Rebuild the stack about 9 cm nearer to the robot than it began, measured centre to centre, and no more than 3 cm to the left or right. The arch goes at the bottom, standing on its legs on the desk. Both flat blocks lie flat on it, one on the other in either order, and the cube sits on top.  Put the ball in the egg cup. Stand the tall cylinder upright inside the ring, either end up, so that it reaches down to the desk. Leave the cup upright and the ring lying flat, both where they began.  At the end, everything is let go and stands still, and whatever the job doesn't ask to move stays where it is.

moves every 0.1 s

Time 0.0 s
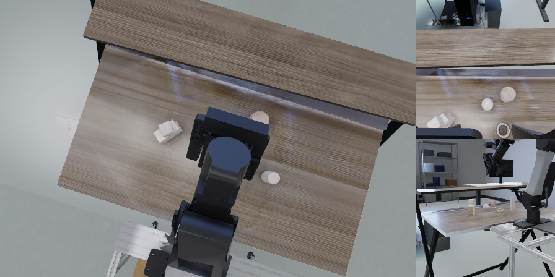C585 R508654264521568570595502470074

R496504500499507502488
R493508501497514505488
R483514503496520508500
R478520505494524511500
R475527505491526513500
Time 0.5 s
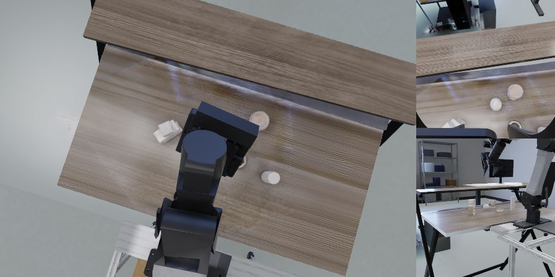C585 R501654267525569568590509458063

R474533504488527514500
R474535501486528514500
R473534500486528513500
R473533499487528513500
R473533499487528512500
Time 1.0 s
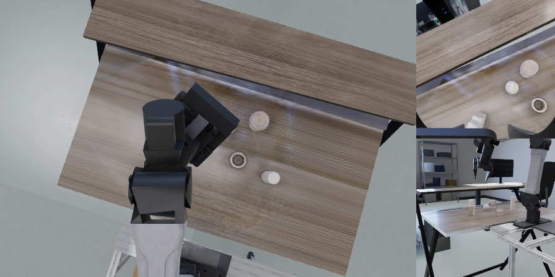C585 R488662272528579554573519435063

R472533498486528512500
R472532499486527512500
R472531502487525511500
R475529502488522509500
R482525500490518506500
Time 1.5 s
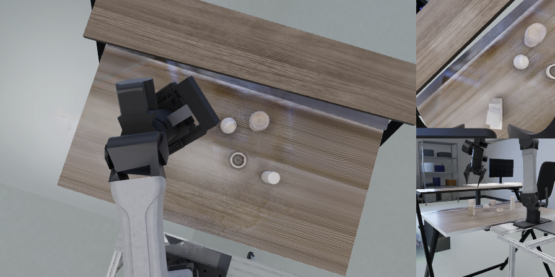C585 R476669276527587540551522417063

R490527496490513503500
R495528493490510501500
R497530493490507500500
R497530493490505499500
R497530492490503499500
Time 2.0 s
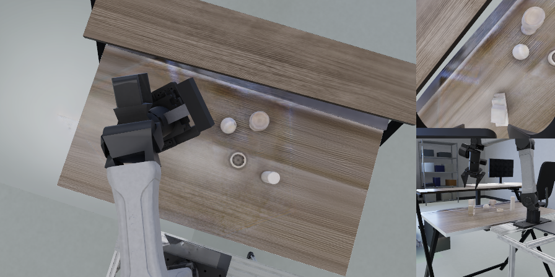C585 R474672277527589535542522412063

R498530492490503498500
R498530492490502498500
R498531492490502498500
R498532491490502498500
R499529491491502498500
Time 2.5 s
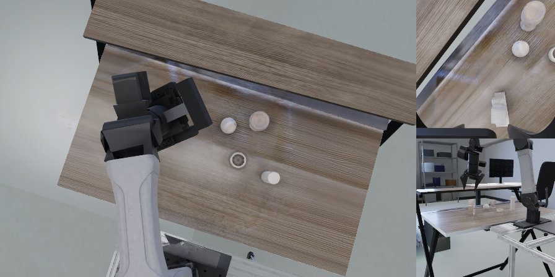C585 R473675278527590533541520411063

R499527491491502498500
R499525492492501498500
R500524492492501498500
R500524492492501498500
R500524492492501498500
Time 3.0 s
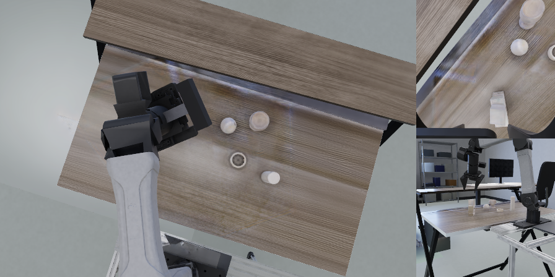C585 R472678277528591530540518410063

R500521492493501498500
R501513494495500498500
R501503497
R502499499
R501498499
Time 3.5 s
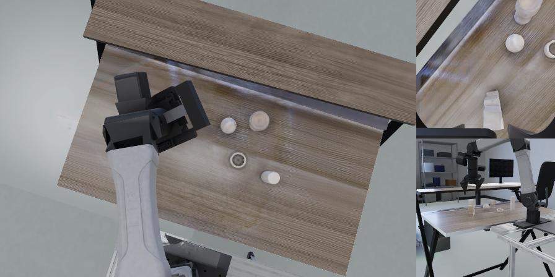C585 R472682276529592525540513409063

hold
hold
hold
hold
hold
hold
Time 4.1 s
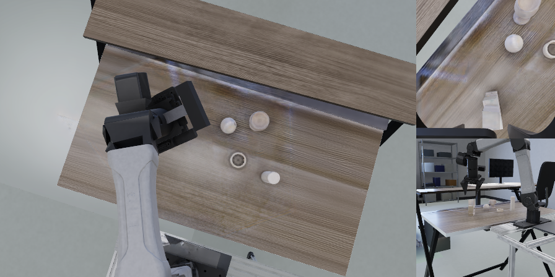C585 R473682275530592525540512409063

hold
R500498501
R500498502
R500498502
R501509501497500500500
R502519500494501500500
R503529500491501500500
R504534499489501499500
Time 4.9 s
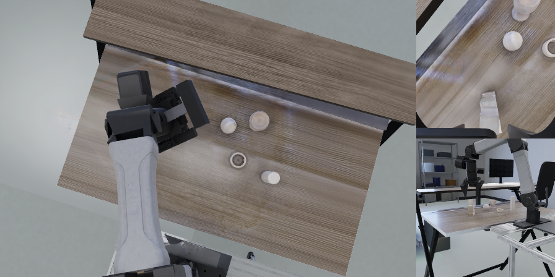C585 R473688275531593519540506408063

R503524499492501500493
R502512500496500501493
R502502501499500501491
hold
R501500502500500501490
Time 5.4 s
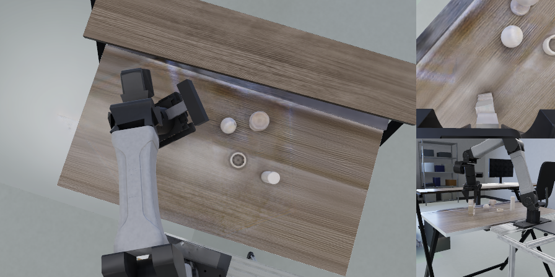C585 R473692274531594514540500408045

hold
R501501501500500501489
hold
R501502500500500501460
R500502500500500501468
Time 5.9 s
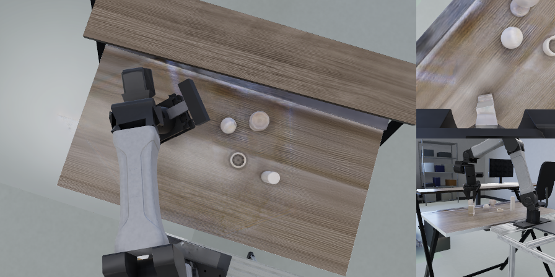C585 R473692275531594514539501408026

R499502500500500501474
R499502500500500501475
R498490501504499502475
R498478503508498502490
R505475493508493502490
R513473482509489502490
R522483472506487500490
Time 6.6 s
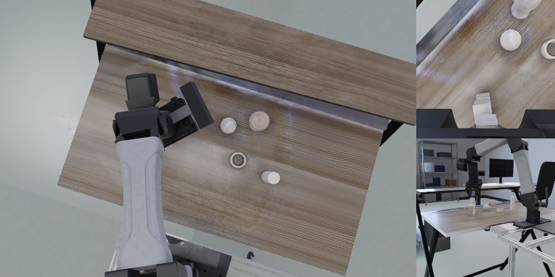C585 R474689273528594518543504410026

R526495469503486499490
R521504477501487498490
R517515480501489498490
R514520484502491498490
R513520485503493498490
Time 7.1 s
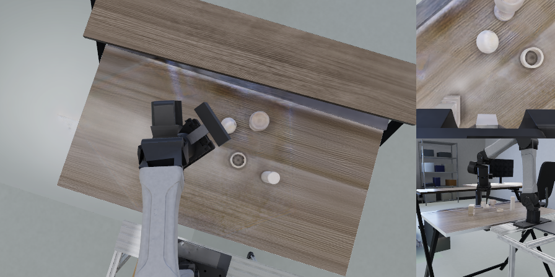C585 R484695259527595516555498416026

R509510494505495499490
R504508501506497499490
R501507505507498500490
R500510503507499500490
R500510501505499500490
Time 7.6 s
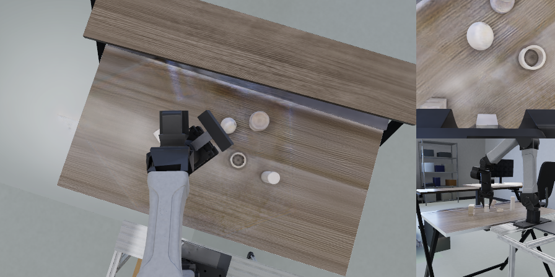C585 R486702256527595516557498418026

R500508502505500500490
R501505504505500499490
R501506503504500499490
R501507501503500499490
R501509499
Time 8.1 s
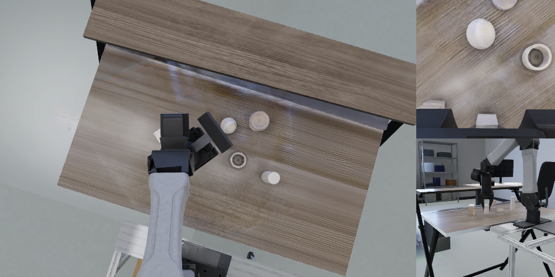C585 R486705256527595518558500418026

R501509498
R501507499
R501505500
R501503500
R501503499
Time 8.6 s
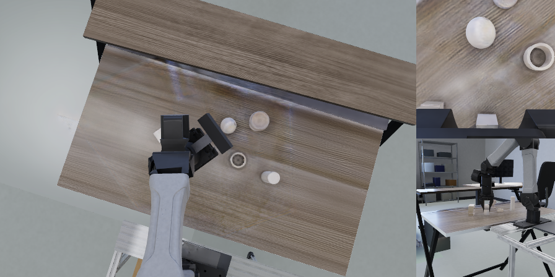C585 R486706256527594519558500418026

R501503498
R501504498
R501503498
hold
hold
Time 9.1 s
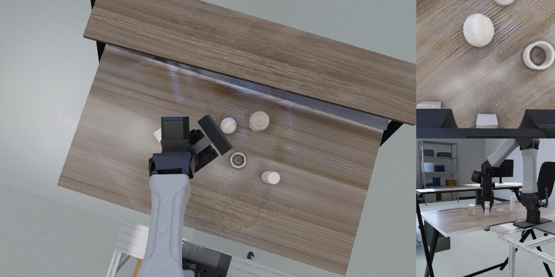C585 R486707256527595519558500418026

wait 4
R502499501
hold
hold
R501499501501501500526
R501499501501501500526
R501500501500501500525
R500498501500500500505
R499489502503500501504
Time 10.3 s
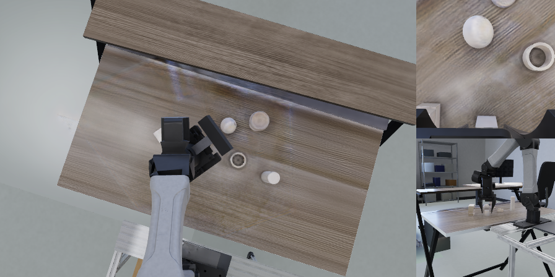C585 R486707256528594520557500418052

R498481504506500501500
R496466506511500501500
R495454506515500501500
R486455511508501501500
R478462516500502501500
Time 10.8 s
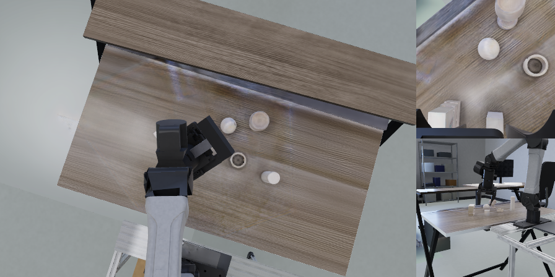C585 R486696259528590533557512419057

R471472523495501502500
R472482523494501503500
R478491514492502502500
R482495508491502501500
R486497504492502501500
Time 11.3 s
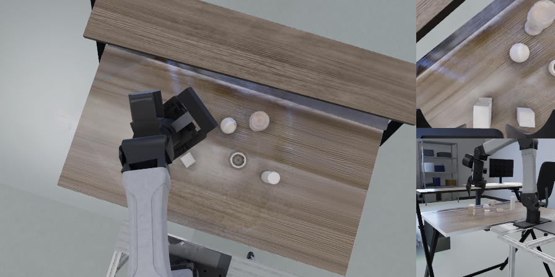C585 R476686272526590535558514420057

R489504501493501501500
R492511499493501501500
R492514498493501501500
R491514500493500501500
R490511502495500501500
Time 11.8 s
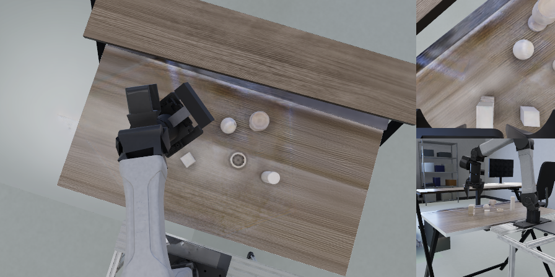C585 R475689273526591531558511419057

R490509503496500501500
R490508505497500501500
R491507506
R492505506
R493503506
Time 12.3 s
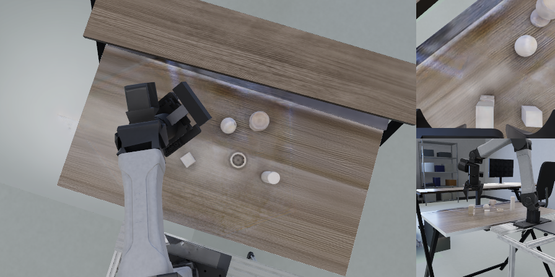C585 R474692273527592528558508419057

R493501506
R493501506
R493501506
R493501506
R494501504
R496501501
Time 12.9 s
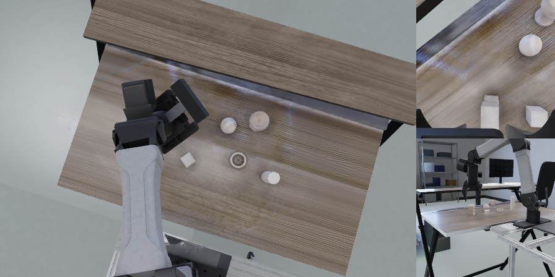C585 R473692275526592529558509419057

R498500499
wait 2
R499500498
R500501498
R500501497
R500501497
R499501497
R500501497
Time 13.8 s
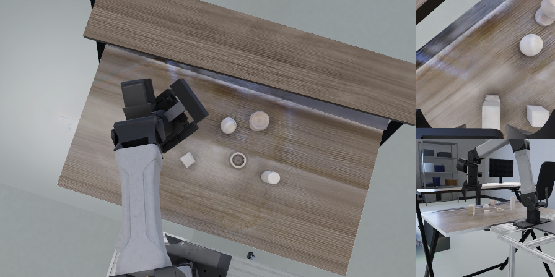C585 R472692275526592529557509419057

R500501498
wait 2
R500508498497500500500
R500515497494500499500
R500522496492500499500
R500525496491500499500
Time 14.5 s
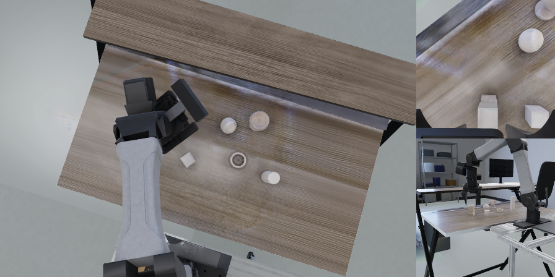C585 R473696274527593523557504418057

R500516498495500499494
R500506500498500500494
R500499502501500500493
R499498502
R500498502501500500491
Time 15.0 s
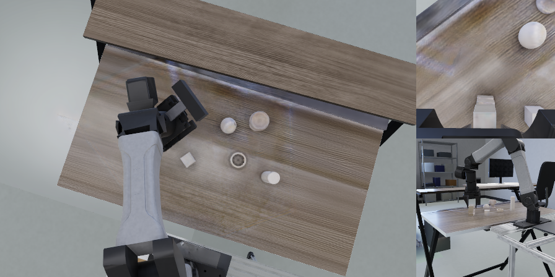C585 R473700273527594518558499418044

R500498502
R500498502501500500492
R500498502
R500498502501500500461
R500498502501500500465
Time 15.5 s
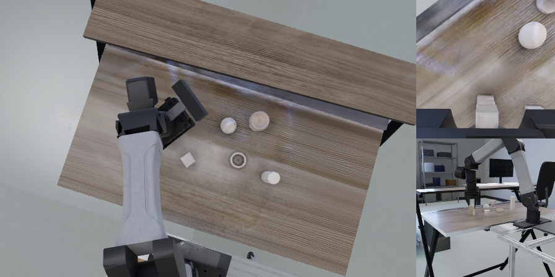C585 R473700273527594518558499418026

R499499502501500500474
R500499502501500500474
R500485503505501501474
R499471505510501502490
R496472490509501501490
R492475475507502501490
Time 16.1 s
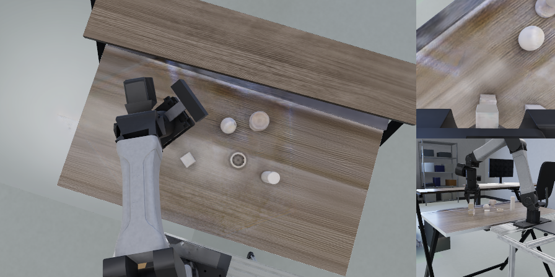C585 R472696273526594523557504418026

R492486465503502500490
R492503456497502499490
R494514453494502498490
R495516453494501498490
R498509466496501498490
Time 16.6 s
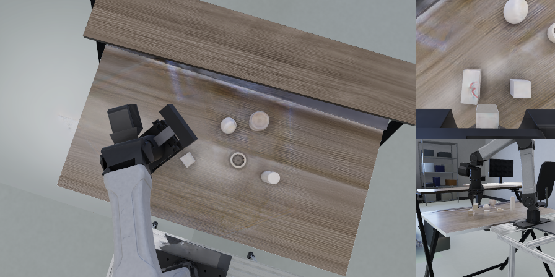C585 R466696260525594522558503419026

R502510478
R504514486
R505518487
R503517491501501499490
R502512498503501499490
